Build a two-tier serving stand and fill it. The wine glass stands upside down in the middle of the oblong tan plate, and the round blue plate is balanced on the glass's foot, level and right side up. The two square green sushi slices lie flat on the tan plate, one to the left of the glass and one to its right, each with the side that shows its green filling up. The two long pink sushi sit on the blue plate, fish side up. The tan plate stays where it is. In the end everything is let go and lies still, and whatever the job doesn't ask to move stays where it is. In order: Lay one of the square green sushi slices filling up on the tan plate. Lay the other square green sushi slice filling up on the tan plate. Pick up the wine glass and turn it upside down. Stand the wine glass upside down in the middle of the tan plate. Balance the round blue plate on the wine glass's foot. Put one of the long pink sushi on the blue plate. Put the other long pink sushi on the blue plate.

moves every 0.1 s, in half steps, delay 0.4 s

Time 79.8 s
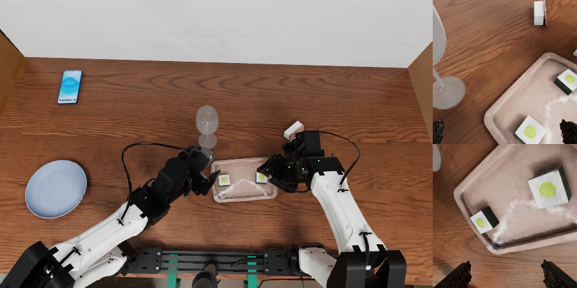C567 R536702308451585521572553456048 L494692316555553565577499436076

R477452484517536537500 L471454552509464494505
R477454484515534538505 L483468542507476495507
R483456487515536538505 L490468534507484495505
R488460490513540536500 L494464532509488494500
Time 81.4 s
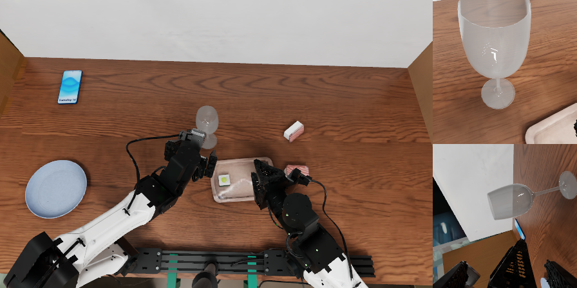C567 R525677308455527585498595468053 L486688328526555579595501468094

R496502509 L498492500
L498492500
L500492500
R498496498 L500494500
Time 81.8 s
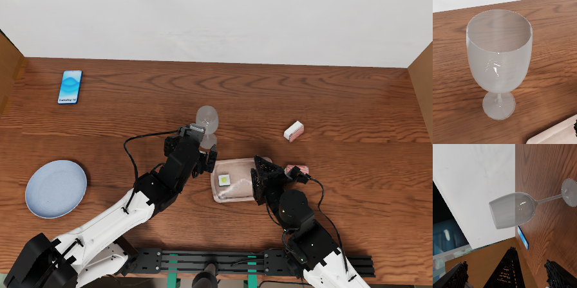C567 R525678311458527587496595468053 L486684330525553581595500470094

R498496498
R498496498
R498496498
hold
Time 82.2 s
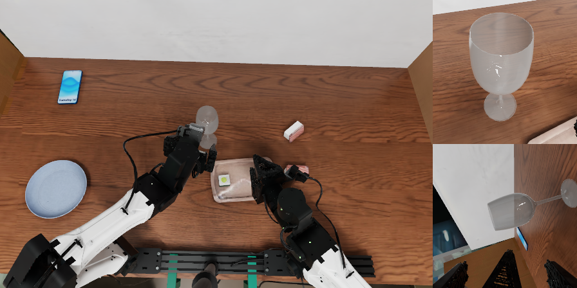C567 R525679312458528587496595468053 L486683330525552582596500470094

L502504512498498500500
L504508524498494500500
L514522540494490501500
L520540551489488504500
L521548559487486505500
L522546561486486503500
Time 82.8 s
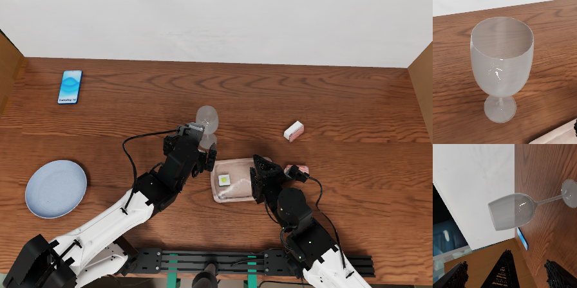C567 R525679312459528587496595468053 L486682331525551582596500471094

L517548560490490502500
L515552558492496501500
L510554551
L512550541
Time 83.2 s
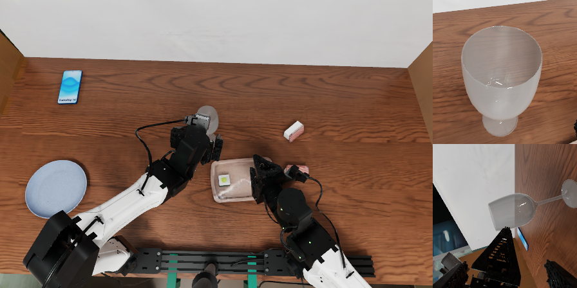C567 R525679312459528587496595468053 L490686339520555581597500476094

L513542528496504501500
L514536520496504501500
L512532510494506503500
L509526504494506503500
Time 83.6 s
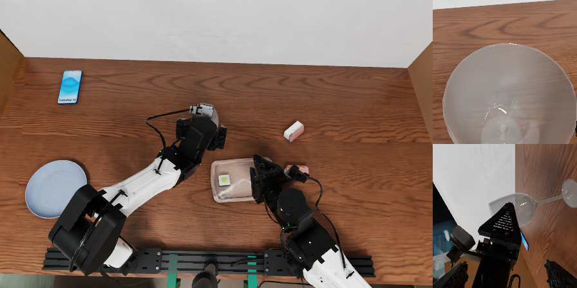C567 R525679312459527587496595468053 L491692349515556581598500482094

L508522500496506503500
L508522500496506503500
L508524500494506503500
L506524499494506503500
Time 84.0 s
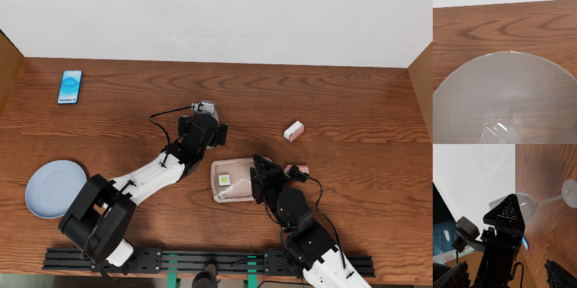C567 R525679312459527587496595468053 L492694353515556581598499482094

L506520499496504503467
L504512497498502502467
L502508498498502500484
L502508498498502500488
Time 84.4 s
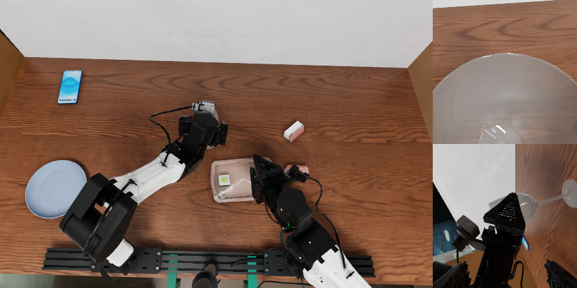C567 R525679312459527587496595468053 L493695353516557581598499481094

L500506498498500500488
L500506498498500502488
L500488498500500500490
L500470500504500497490
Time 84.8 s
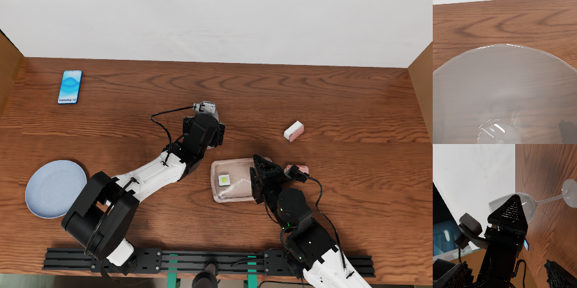C567 R525679312459527587496595468053 L493696353516557580598500480073

L500456500
L500442498502500498490
L500426498
L500410500506500497490
L501412506509498494490
L504418509515498491490
L501432506515498491490
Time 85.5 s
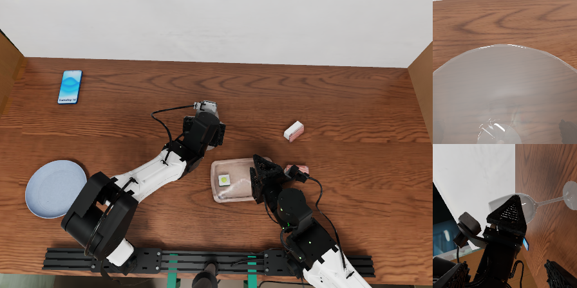C567 R525679312459527587496595468053 L493696352516561578598501479073

L498442502511498494490
L498444502511498494490
L499442504511498494490
L501448506511498494490
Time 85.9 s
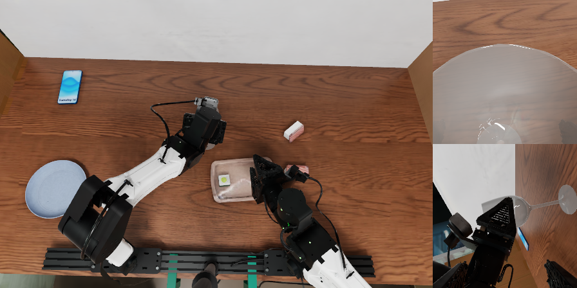C567 R525679312459527587496595468053 L493692352515563576598502479073

L499466504507498495490
L496490501
L496504499
L496504501
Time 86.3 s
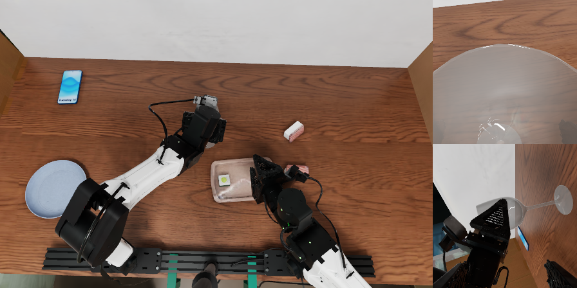C567 R525679312459527587496595468053 L493687352516560578598501479073

L496504501
L496504501
L496504501
L498504500
L498504498
L500504498
L500504498
L500504498
L508498490501500496490
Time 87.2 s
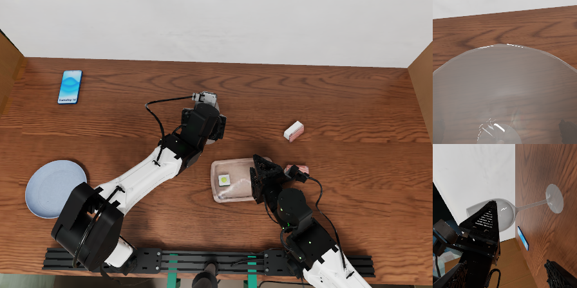C567 R525679312459527587496595468053 L493684353517558580598500480073

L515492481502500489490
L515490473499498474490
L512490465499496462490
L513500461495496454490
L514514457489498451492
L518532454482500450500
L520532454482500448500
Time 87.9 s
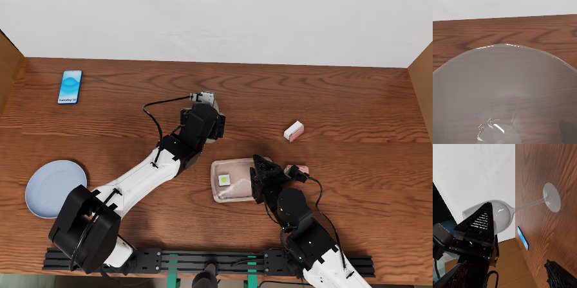C567 R525679312459527587496595468053 L493681352518555582598493483071

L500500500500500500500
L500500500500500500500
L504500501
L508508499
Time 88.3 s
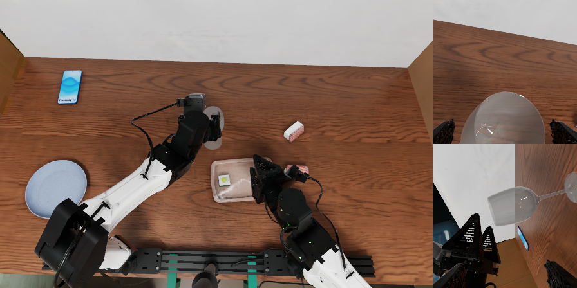C567 R525679312459527587496595468053 L493677349527547584594469487061

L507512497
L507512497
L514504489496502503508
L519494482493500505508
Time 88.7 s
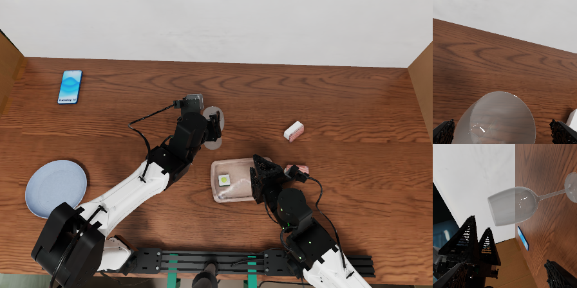C567 R525679312459527587496595468053 L493675348528545584593464488061

L520496476485496515512
L529490468479494520508
L527492469478490524512
L525500471477488527509
L519512484483490519500
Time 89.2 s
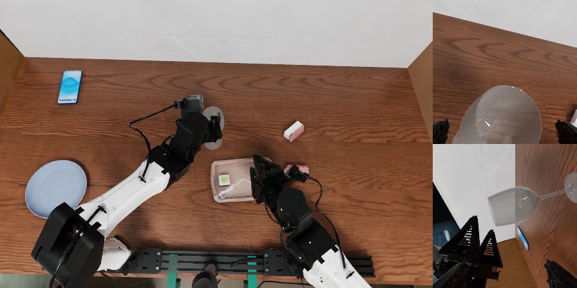C567 R525679312459527587496595468053 L493677347525550583594468491071

L516520487485490517509
L511524484481490518508
L514522487487494515500
L517520491490496512500
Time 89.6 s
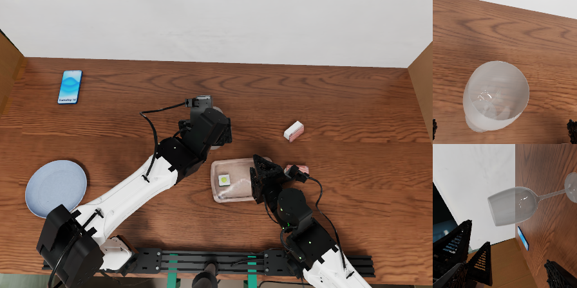C567 R525679312459527587496595468053 L496674340515564575598481497085

L514522487486496513500
L515524485485496515500
L519522484487496515500
L519520484490496512500
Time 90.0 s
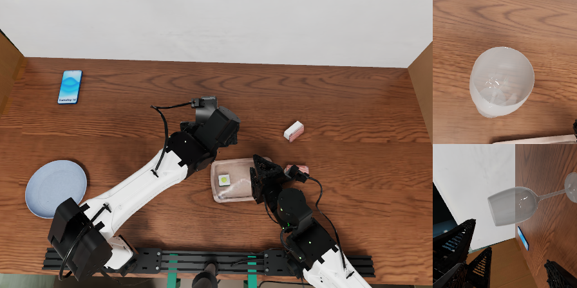C567 R525679312459527587496595468053 L496674338506571570599489503093

L519518484492496510500
L514518489493498507500
L513518495497500505500
L511520496
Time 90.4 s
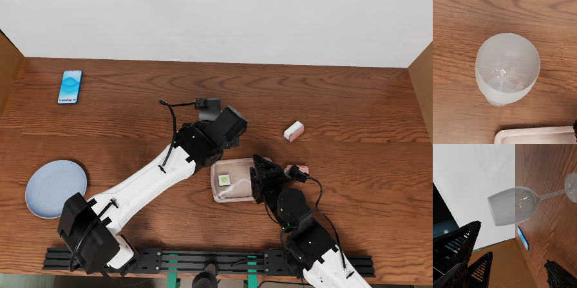C567 R525679312459527587496595468053 L496675336499576565600496506093

L511520496497502505500
L511520496497502505500
L511522496497502505500
L509520496
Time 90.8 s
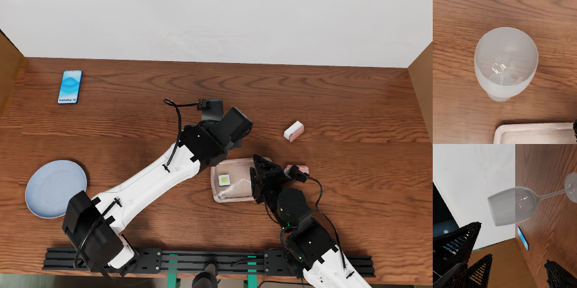C567 R525679312459527587496595468053 L497675335497577564600498508093

L506514499
L502506500
hold
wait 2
L502510510500494500500
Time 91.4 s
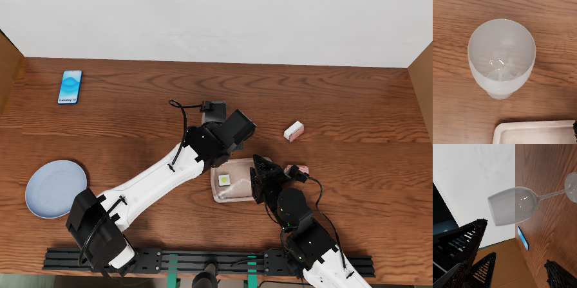C567 R525679312459527587496595468053 L498677334496578563600500507093

L502520522500490500500
L503536538500478500500
L499540551502470500500
L494536552504472497500
L486530545506478497500
L482508534506486497500
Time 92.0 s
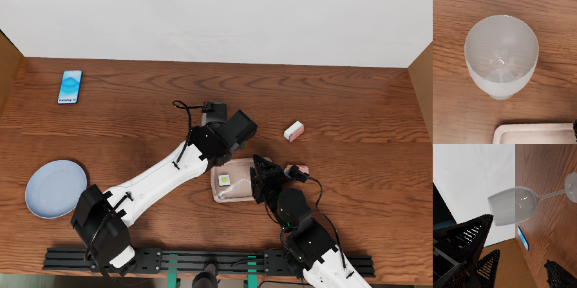C567 R525679312459527587496595468053 L499681336493578562600501509093

L482496524504490497500
L487492515502494500500
L488494512
L488494512
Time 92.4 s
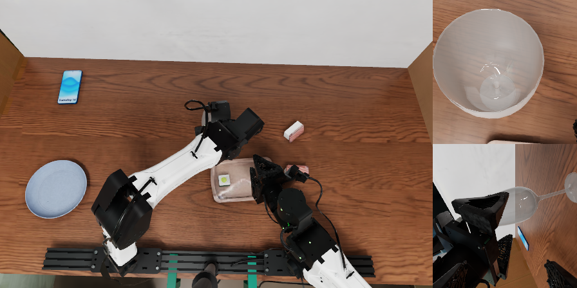C567 R525679312459527587496595468053 L500688341487578561598502519093

L488496512
L490496510
L493498505
L494510501498500500500
